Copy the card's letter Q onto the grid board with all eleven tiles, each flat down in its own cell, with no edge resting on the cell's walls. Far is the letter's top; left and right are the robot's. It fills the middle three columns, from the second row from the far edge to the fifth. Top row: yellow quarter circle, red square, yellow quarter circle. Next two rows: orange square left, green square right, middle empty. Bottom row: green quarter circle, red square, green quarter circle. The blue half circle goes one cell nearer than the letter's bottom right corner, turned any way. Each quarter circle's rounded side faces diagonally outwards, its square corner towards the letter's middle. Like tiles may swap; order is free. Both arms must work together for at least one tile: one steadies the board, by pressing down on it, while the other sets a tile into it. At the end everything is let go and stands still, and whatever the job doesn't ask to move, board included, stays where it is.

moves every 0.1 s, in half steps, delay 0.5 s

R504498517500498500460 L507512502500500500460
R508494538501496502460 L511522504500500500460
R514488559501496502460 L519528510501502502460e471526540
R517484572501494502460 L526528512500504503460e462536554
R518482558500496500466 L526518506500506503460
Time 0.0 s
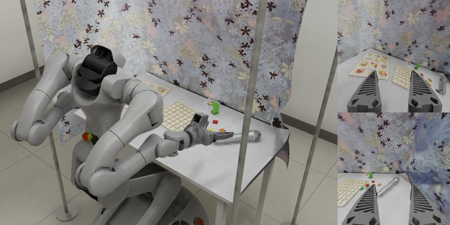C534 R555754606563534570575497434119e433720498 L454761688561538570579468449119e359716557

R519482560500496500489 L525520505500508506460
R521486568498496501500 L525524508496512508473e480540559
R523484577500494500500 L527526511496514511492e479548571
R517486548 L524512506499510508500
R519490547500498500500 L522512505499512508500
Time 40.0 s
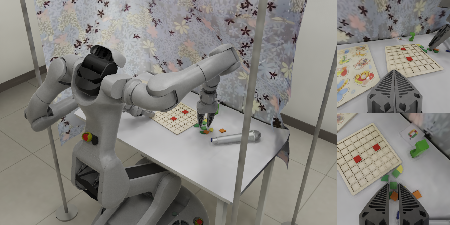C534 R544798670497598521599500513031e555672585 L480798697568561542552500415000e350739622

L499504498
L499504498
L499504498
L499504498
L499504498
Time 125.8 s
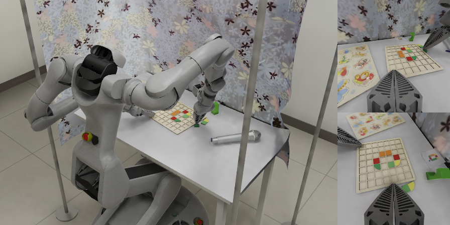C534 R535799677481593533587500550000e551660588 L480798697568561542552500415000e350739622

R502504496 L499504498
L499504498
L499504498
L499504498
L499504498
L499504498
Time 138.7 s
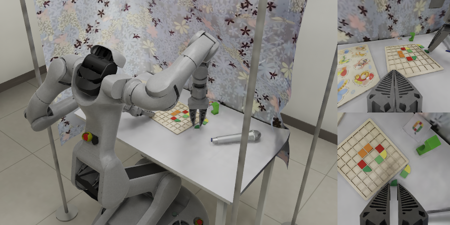C534 R535798672500600508600500500025e540663602 L480798697568561542552500415000e350739622

R502506493 L499504498
R502506493 L499504498
R502506493 L499504498
R502506493 L499504498
R500504494 L499504498
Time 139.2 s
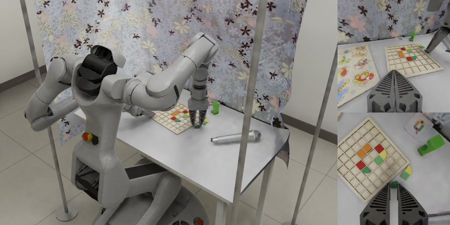C534 R535799672500600508600500500025e539665602 L480798697568561542552500415000e350739622

R502502496 L499504498
L499504498
L499504498
L499504498
L499504498
R500500500500500500494 L499504498
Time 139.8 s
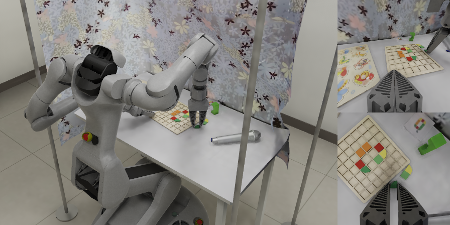C534 R535800672500600507600500501025e539665603 L480798697568561542552500415000e350739622

R500500500500500500494 L499504498
L499504498
L499504498
L499504498
L499504498
L499504498
L499504498
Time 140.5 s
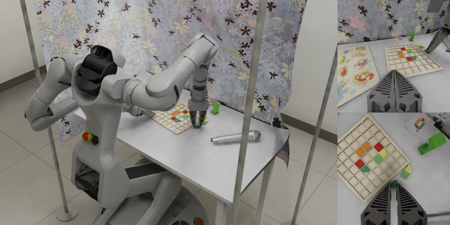C534 R535800671500600507600500501019e539665603 L480798697568561542552500415000e350739622

L499504498
L499504498
L499504498
L499504498
L499504498
L499504498
R500500500500500500507 L499504498
R500498500500500500507 L499504498
R500492500500500500505 L499504498
R500484500 L499504498
R500472487 L499504498
R499462474 L499504498
R500470487 L499504498
R498484504 L499504498
R496494508 L499504498
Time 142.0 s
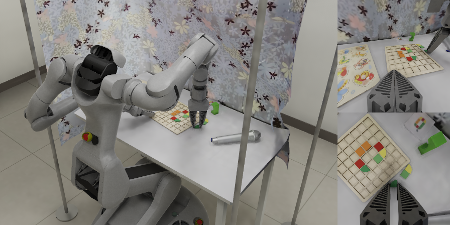C534 R536799671500600507600500501025e540664602 L480798697568561542552500415000e350739622

R496496508 L499504498
R496494508 L499504498
R496494508 L499504498
R498496504 L499504498
R500498503 L499504498
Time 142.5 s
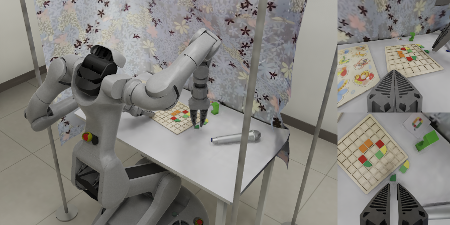C534 R536795667500600506600500501025e541659600 L480798697568561542552500415000e350739622

L499504498
L499504498
R498508510 L499504498
R497514515 L499504498
R493520511 L499504498
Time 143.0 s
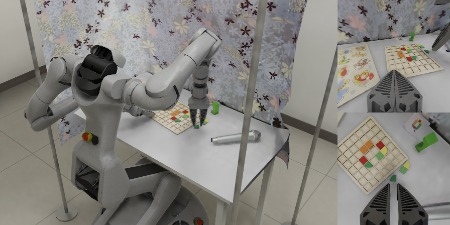C534 R535795667500600507600500501025e541660600 L480798697568561542552500415000e350739622

R494514502 L499504498
R496514498 L499504498
R497514497 L499504498
R497516497 L499504498
R500518497 L499504498
R500516497 L499504498
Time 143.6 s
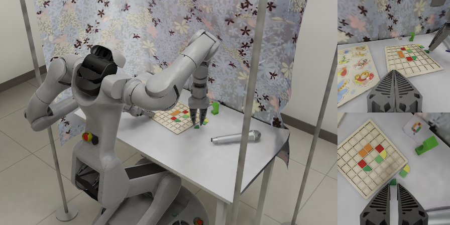C534 R535796671500600508600500500025e540662601 L480798697568561542552500415000e350739622

R500512494 L499504498
R502512493 L499504498
R503510495 L499504498
R503506495 L499504498
R503504495 L499504498
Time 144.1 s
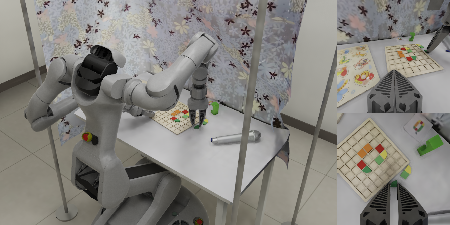C534 R535799672500600508600500500025e539664602 L480798697568561542552500415000e350739622

R503504495 L499504498
R505504496 L499504498
R503504497 L499504498
L499504498
L499504498
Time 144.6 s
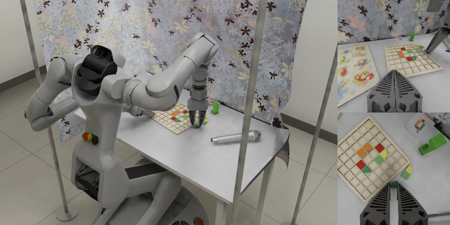C534 R535800672500600507600500501025e539665603 L480798697568561542552500415000e350739622

L499504498
L499504498
R500500497500500500495 L499504498
R500500497500500500495 L499504498
L499504498
L499504498
L499504498
L499504498
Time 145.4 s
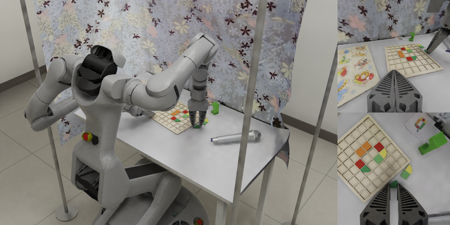C534 R535800671500600507600500501024e539665603 L480798697568561542552500415000e350739622

L499504498
L499504498
L499504498
L499504498
L499504498
L499504498
L499504498
L499504498
R494490505500500500495 L499504498
R489478509500500500495 L499504498
R467474520498496501495 L499504498
R449474533498490501508 L499504498
R436482539498478501500 L499504498
R438490535498468501500 L499504498
R441498529498464501500 L499504498
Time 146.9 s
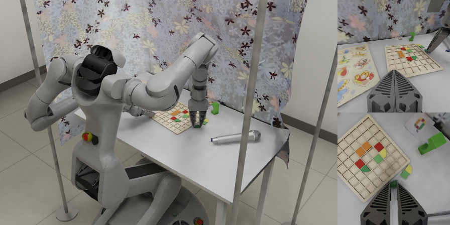C534 R535799672500600507600499501021e538665604 L480798697568561542552500415000e350739622

R444502527498462501500 L499504498
R445504525498462501500e471530522 L499504498
R445504528498464501500e473534518 L499504498
R450510521497466503500 L499504498
R448512523497464503500 L499504498
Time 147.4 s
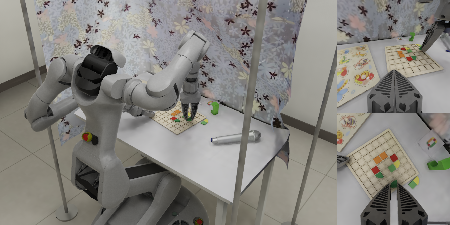C534 R522794682499600507597499525021e530667610 L480798697568561542552500415000e350739622

R451512526500466503500 L499504498
R456510522500472503500 L499504498
R465510517498480501500e485534507 L499504498
R471510512500488500500e488538505 L499504498
R476514502498494501500 L499504498
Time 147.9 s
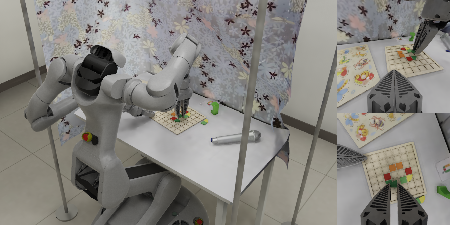C534 R512794688497600506585499552021e523672614 L480798697568561542552500415000e350739622

R486514502498496501500 L499504498
R484510503498496501500 L499504498
R484510503498496501500 L499504498
R486508502498496501500e494528500 L499504498
R487510500e497532500 L499504498
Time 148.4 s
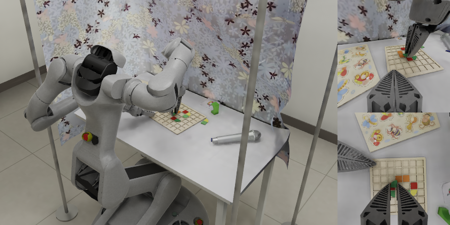C534 R505796693496600506576499565021e518678616 L480798697568561542552500415000e350739622

R492516494 L499504498
R495512494 L499504498
R493506495 L499504498
R495504494 L499504498
R495504494 L499504498
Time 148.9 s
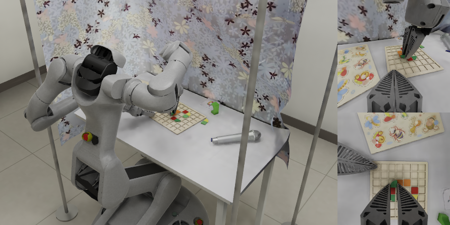C534 R503797695496600506573499568021e516682617 L480798697568561542552500415000e350739622

R496502495 L499504498
R496502498 L499504498
L499504498
L499504498
L499504498
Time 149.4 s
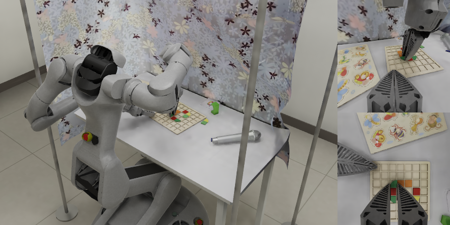C534 R502798695496600505574500568021e515684617 L480798697568561542552500415000e350739622

L499504498
L499504498
L499504498
L499504498
R500500500500500500514 L499504498
R500500500500500500505 L499504498
L499504498
L499504498
L499504498
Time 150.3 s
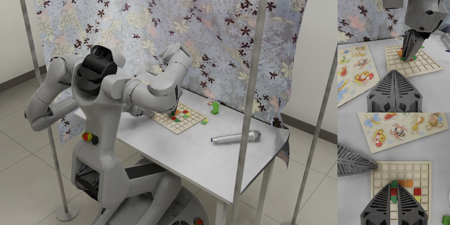C534 R502799694495600505574500568021e515685617 L480798697568561542552500415000e350739622

L499504498
L499504498
L499504498
L499504498
R506488498 L499504498
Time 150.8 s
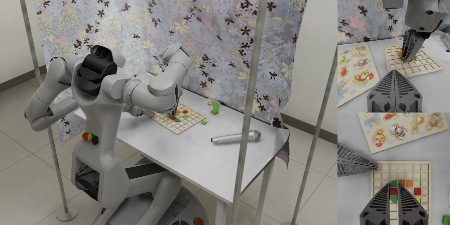C534 R502799694495600505574500568027e516684616 L480798697568561542552500415000e350739622

R512478495 L499504498
R528474492500490500500 L499504498
R536476490500482500500 L499504498
R542480491502472499500 L499504498
R539484490502464499500e543480482 L499504498
R533488490500462500500e537488482 L499504498
R529494488498464501500 L499504498
R528496490500462500500 L499504498
R526492491502462499500 L499504498
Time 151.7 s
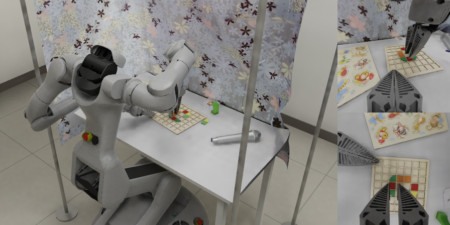C534 R508795692495600504565500576027e521679615 L480798697568561542552500415000e350739622

R526494491502462499500 L499504498
R526494491499462498500 L499504498
R526494491499462498500 L499504498
R526494494500462500500 L499504498
R526496491500462500500 L499504498
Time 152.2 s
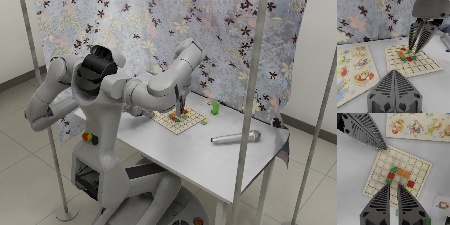C534 R516793688495600502533500594027e529675611 L480798697568561542552500415000e350739622

R526498491502462499500 L499504498
R523498491502462499500 L499504498
R525496492500462500500 L499504498
R526496494500462500500 L499504498
R524502488500462500500 L499504498
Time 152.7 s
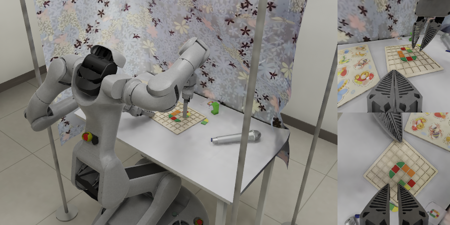C534 R522793686497600499503501600027e532674609 L480798697568561542552500415000e350739622

R522504486500462500500 L499504498
R522502489501462502500 L499504498
R522502489501462502500 L499504498
R522504489500462500500 L499504498
R522504489500462500500 L499504498
